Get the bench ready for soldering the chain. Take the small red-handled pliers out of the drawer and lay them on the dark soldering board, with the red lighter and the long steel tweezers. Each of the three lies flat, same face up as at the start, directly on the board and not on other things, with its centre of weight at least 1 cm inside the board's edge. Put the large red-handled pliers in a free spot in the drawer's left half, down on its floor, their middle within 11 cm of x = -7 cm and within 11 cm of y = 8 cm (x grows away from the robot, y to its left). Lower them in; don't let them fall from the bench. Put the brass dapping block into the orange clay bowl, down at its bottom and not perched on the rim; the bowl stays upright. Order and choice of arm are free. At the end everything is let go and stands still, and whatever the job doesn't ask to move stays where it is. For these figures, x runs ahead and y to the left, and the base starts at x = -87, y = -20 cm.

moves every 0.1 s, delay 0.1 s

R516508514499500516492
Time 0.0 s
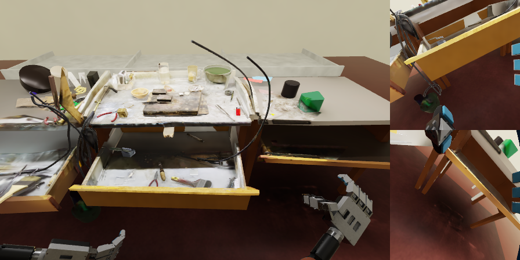C537 R625665358487571569401497484141e623636255 L392693326472539588596507528145e378643240 E500537

R531515528498499531493
R529508529501499535493
R522503527503498537492
R513496525505496538491
R506488524507496538492
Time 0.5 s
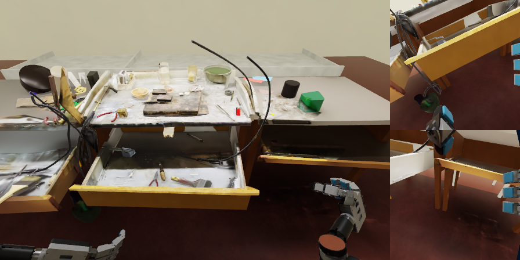C537 R636670372445549567422441480121e635634256 L392693326472539587596507528145e378643240 E500537

R497481522509495539490
R492476520510494541492
R488470515510494542489
R484465512511494543491
R482463508512493544489
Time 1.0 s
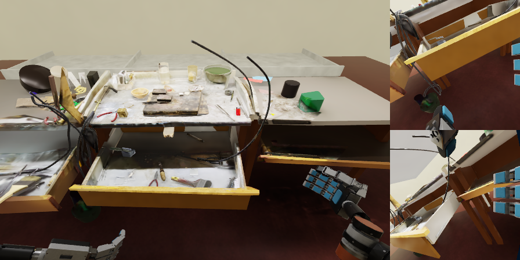C537 R631657383424480562492409460096e644632253 L392693326472539587596507528145e378643240 E500537

R482460504512494545491
R484460500511494546488
R486461497511494546491
R492464494510495547489
R496466492510495548490
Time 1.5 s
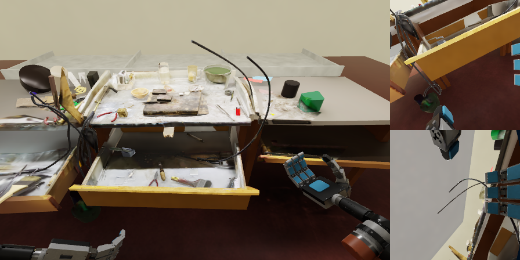C537 R622635383470415543569450447070e645632250 L392693326472539587596507528145e378643240 E500537

R501470491510496547487
R506474490510497547491
R512479489511499548490
R515482488512500547490
R519485486514501546488
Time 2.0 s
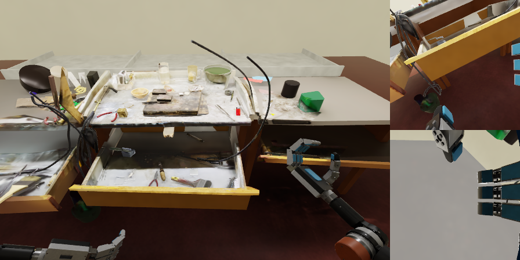C537 R626620378555420524578539450042e642633251 L392693326472539588596507528145e378643240 E500537

R522488485515502546491
R522491484516503545500
R522492483518505544500
R520494482519506542500
R519496481519507540500
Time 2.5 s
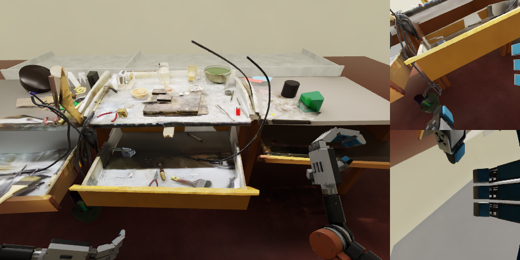C537 R638614370598483506518593468029e627637253 L392693326472539588596507528145e378643240 E500537

R514497481519508539500
R511498481520508539500
R504500483519507537500
R499500484518507536500e475491517
R493500486518507535500e480489519
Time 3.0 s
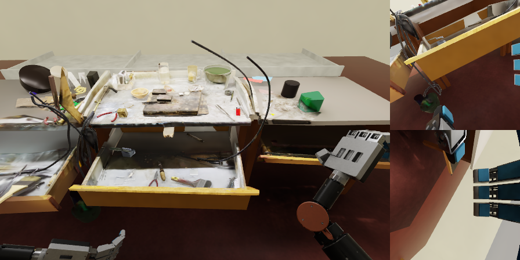C537 R646613358579562500439578509029e604636261 L392693326472539587596507528145e378643240 E500537

R487498490517505533500
R481497492515503533500
R477496493515503532500
R486497497508502517500e501492515
R497496500
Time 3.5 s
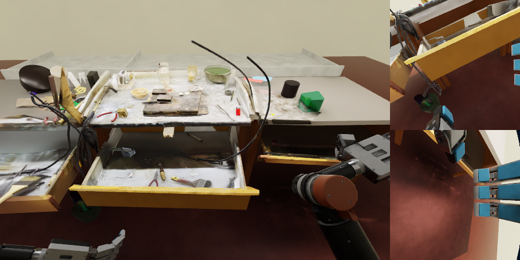C537 R638613353531593517408525531030e594630269 L392693326472539587596507528145e378643240 E500537

hold
hold
B504500505
B508500511
B512500516
B515501518
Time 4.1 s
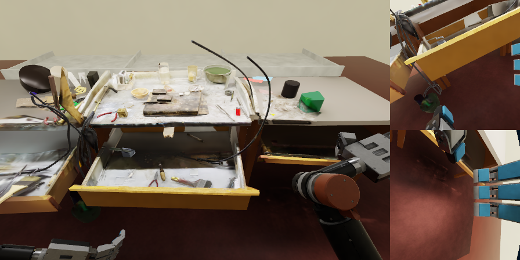C537 R634612354529594518408522532030e591629272 L389693329472539588596507527145e375643242 E500537

B516501522
B516501523
B516502523
B516502524
B517502524
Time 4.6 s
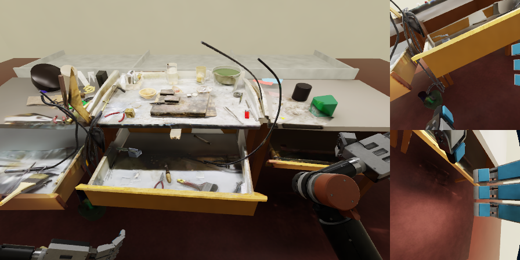C537 R634612353529594518408522533030e590629271 L388693329473539588596507527144e373643243 E500537

B517502524
B517502524
B517502524
B517502523
B517502523
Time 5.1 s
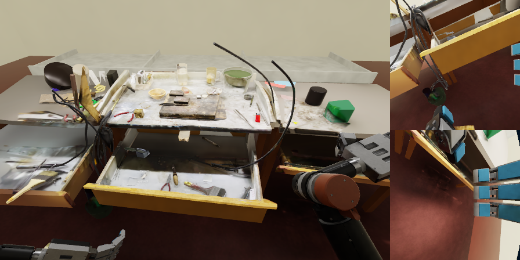C537 R632613357529594518408522531030e590630275 L387694330472539587596507528144e373644244 E500537

B517502524
B516502524
B516502524
B516503524
B517503524
